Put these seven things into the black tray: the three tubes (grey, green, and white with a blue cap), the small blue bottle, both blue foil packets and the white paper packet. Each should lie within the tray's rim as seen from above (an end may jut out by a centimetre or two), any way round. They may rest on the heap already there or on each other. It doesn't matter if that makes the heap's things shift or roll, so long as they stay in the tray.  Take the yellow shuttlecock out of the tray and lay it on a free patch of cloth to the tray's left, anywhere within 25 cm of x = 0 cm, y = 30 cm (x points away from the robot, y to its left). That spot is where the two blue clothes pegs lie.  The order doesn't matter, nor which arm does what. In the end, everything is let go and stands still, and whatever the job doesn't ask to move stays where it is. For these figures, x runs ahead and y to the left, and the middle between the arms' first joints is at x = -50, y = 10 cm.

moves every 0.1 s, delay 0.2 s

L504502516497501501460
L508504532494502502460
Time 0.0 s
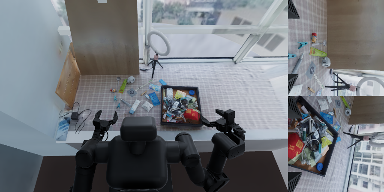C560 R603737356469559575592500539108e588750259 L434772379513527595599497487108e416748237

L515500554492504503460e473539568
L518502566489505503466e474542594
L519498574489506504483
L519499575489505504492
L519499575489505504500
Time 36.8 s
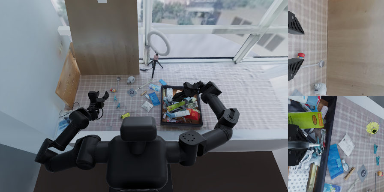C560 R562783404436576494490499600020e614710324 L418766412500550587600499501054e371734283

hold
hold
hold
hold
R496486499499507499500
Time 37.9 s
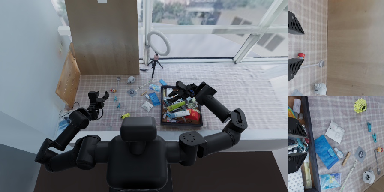C560 R547777403442580515526501597038e619704317 L418766412500550587600499501054e371734283

R435514487499512499527
R446514490499511499515
R454514492499511499508
R467514494499511499500
R476514495499510500500
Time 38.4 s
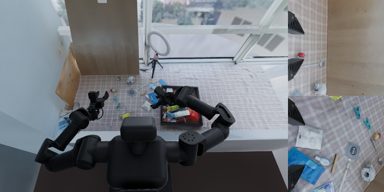C560 R518784399453583530553499585086e610713327 L418766412500550587600499501054e371734283

R488511498499507500500
R492507498499504500500e494504504
R497502501e498499503
R498501501
hold
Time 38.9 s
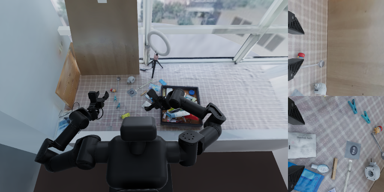C560 R510790397459584535563499577088e603721332 L418766412500550587600499501054e371734283

hold
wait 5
R495512505
R491523510500501500500
R492529505
R496529500
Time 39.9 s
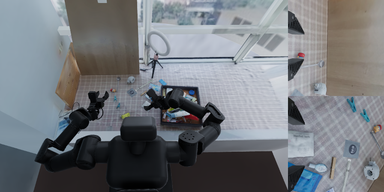C560 R509792399459584536564499577088e602722333 L418766412500550587600499501054e371734283

R499521498
R500514497
R500506498499500500460
R500504498499500500460
R500502498499500500460
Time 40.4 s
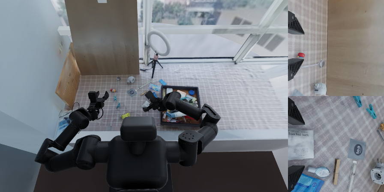C560 R507801401459584535564499577084e599726333 L418766413500550587600499501054e371734283

R500502498500500500460
R501502498500500500460
R501502498499500500460
R501502498499500500460
R501502498
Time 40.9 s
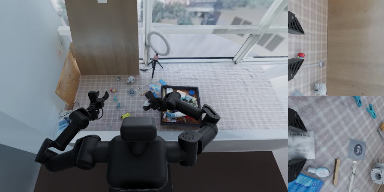C560 R507801401458584536564499577060e599726333 L418766413500550587600499501054e371734283

R501502498
R501502498
R501502498
R501502498
R501502498
R501501498
R501501498
R501501498
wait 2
R503485500500501499490
R505469500500502499490
R525455508501503501490
R543448516503503502490
R562459519503504500490
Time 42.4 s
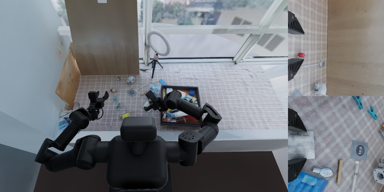C560 R509796398460585533565501576059e601723332 L418766413500550587600499501054e371734283

R565468517503504500490
R570475517503504499490
R570476517503504500490
R570476517502504500490
R571477516502504499490
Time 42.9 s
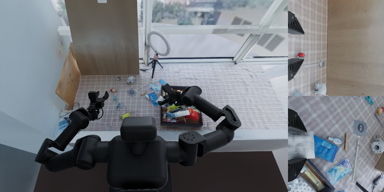C560 R540781403461585536569501573058e616708320 L418766413500550587600499501054e371734283

R571478517503504499490
R570480516503504500490
R564491514502504500490
R559502512501504499490
R544516508500503500490
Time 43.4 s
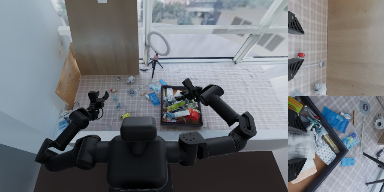C560 R574773409463584539573500569058e624696307 L418766413500550587600499501054e371734283

R534522507501503500490
R521523504
R514520503
R506512503
R506512500500501499490
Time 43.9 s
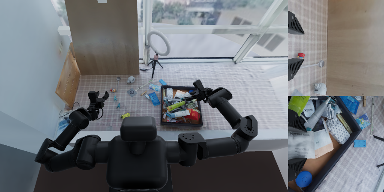C560 R592781412464584541575500566058e625696305 L418766413500550587600499501054e371734283

R505509499499501499524
R505508499499501499524
R504505498499501499522
R500499502501500500510
R499497503
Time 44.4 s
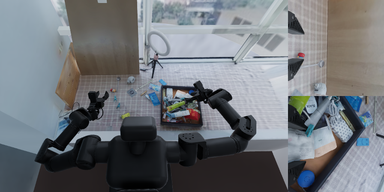C560 R594785411465584541576501565074e624697305 L418766413500550587600499501054e371734283

R499497503
R499497503
R499497503
R499497503
R499498503
R499498502
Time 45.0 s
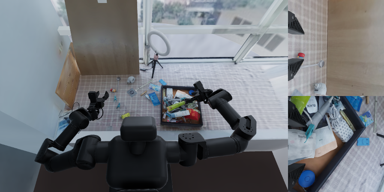C560 R594785411465584541576500565081e624697305 L418766413500550587600499501054e371734283

R499498502
R500499502
R500498502
R499498502
R499499502
R499499502
R499498502
R500498502
R499498502
R499498502
R499498502
R500498502
R500498502
hold
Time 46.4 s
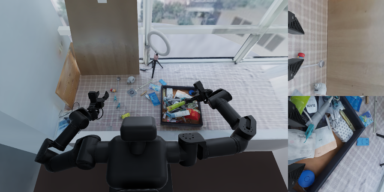C560 R594785412465584541576500565081e624697305 L418766413500550587600499501054e371734283

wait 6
R496483500500501500500
R493466501500502500500
R467463507501503500500
R443472509501504499500
R421491508501502501462
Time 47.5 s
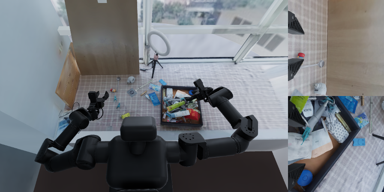C560 R591778412466585542578500562081e624696306 L418766413500550587600499501054e371734283

R420502509501501501462
R421511506500501501469
R421510507500501501486
R421511506500502501500
R422512507500502501500
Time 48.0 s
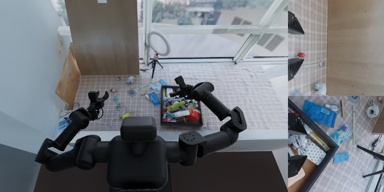C560 R556776417470584545582499557046e617705320 L418766413500550587600499501054e371734283

R427512505499501501500
R433513504499501500500e461518534
R445514504499501500500e465513526
R453515503499501500500
R467516502
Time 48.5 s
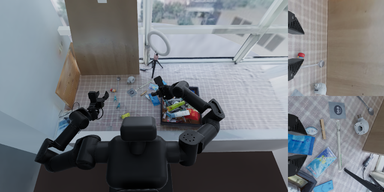C560 R521781420471584546584499554044e600718337 L418766413500550587600499501054e371734283

R474516499499501500500
R488514499
R493512497
R499508499
R500505498
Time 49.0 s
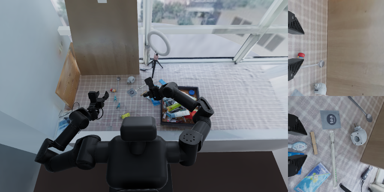C560 R508787422472584547586499552044e589723343 L418766413500550587600499501054e371734283

R500503498
R500503497
R500503497
R500503498
R500503498
R500503498
R500503498
R500503498
R500502498
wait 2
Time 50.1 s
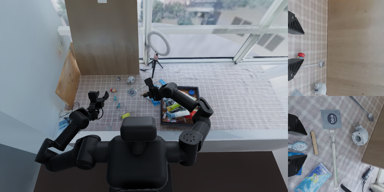C560 R508788422473584546586499552044e588723343 L418766413500550587600499501054e371734283

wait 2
R497513504
R495525510
R496530506500501500500
R498527502
R499520499
R500513499
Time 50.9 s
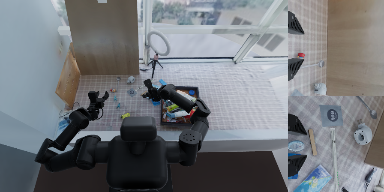C560 R506797425473584547586499551044e586726343 L418766413500550587600499501054e371734283

R500505501500500500460
R500502500499500500460
R499500500500500500466
R500500500500500500472
R500500500500500500472
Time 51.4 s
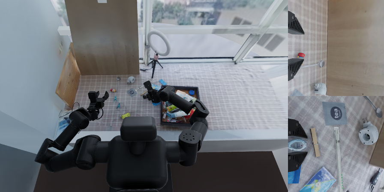C560 R506801425473584547586499551030e585728343 L418766413500550587600499501054e371734283

R500500500500500500472
hold
R502483500500498500490
R504465500500496500490
R526449509501494500490
R546445513502492500490
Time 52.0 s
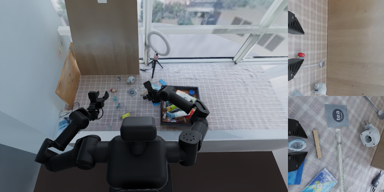C560 R506799423472585545585500553030e587726343 L418766413500550587600499501054e371734283

R567459516502493500490
R574474516502494500490
R575491513501495499490
R568499510501495499490
R554511508501495499490
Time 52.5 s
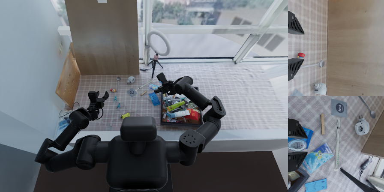C560 R532782428465584541576501564030e602712338 L418766413500550587600499501054e371734283

R546519507501496499490
R530523503500497499490
R522523501499498499490
R510516500
R507510500
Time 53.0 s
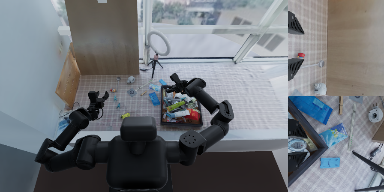C560 R554788431462584539571499571030e609709331 L418766413500550587600499501054e371734283

R502505500500499500518
R501503500500500500518
R500501500500500500516
R499500500500500500508
hold
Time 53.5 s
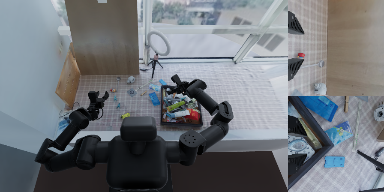C560 R556792431462584538570499571042e609710331 L418766413500550587600499501054e371734283

hold
hold
hold
hold
hold
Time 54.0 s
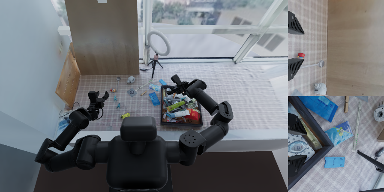C560 R556792431462584538570499572046e609709331 L418766413500550587600499501054e371734283

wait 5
R498486499499504500500
R496472498498508499500
R474465493497512499500
R454469485497515499500
R437486477497512499533
R438501475496510499533
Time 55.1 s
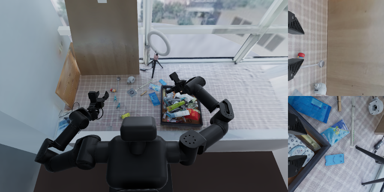C560 R551784428470587540580500560046e608709333 L418766413500550587600499501054e371734283

R443511474496507500526
R450511478497506501510
R460513482497507500500
R466514484497507500500
R475516487497506500500
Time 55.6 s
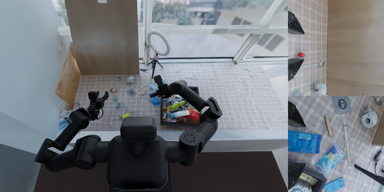C560 R525784418479589540590501545079e597718340 L418766413500550587600499501054e371734283

R482516490497506500500
R490512494498504500500
R495509496
R500505499
R500503499
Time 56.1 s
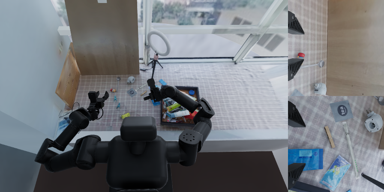C560 R515789413483591539593502536079e590724342 L418766413500550587600499501054e371734283

R500502500
R500502500
R501502500
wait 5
R498513505
R497525510500501499500
R497530506
